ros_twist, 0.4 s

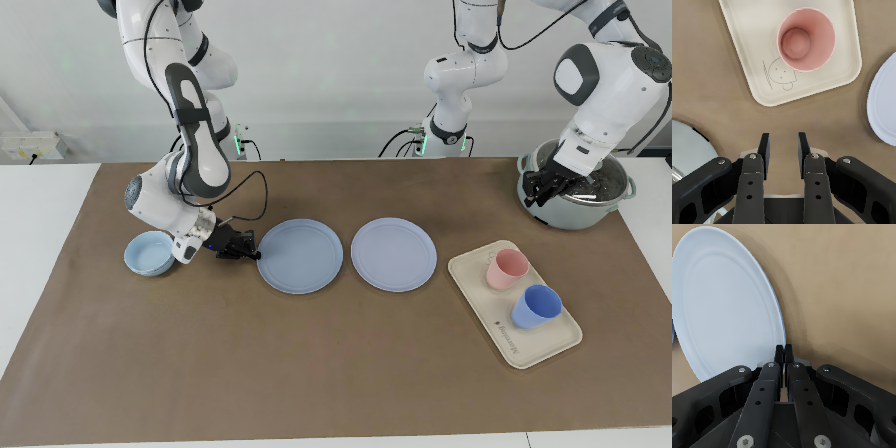R 519 -210 24, -3 58 -82, 6 -81 -58, 4. L 505 450 219, 0 -9 -100, 7 -99 9, 27. Camera 1024 -25 892, -57 3 -82, 3 100 1

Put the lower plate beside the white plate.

right_twist: {linear: {x: 0.001, y: -0.001, z: 0.000}, angular: {x: 0.00, y: 0.00, z: 0.00}}
right_gripper: {position: 0.000}
left_twist: {linear: {x: 0.000, y: 0.000, z: 0.000}, angular: {x: 0.00, y: 0.00, z: 0.00}}
left_gripper: {position: 0.028}
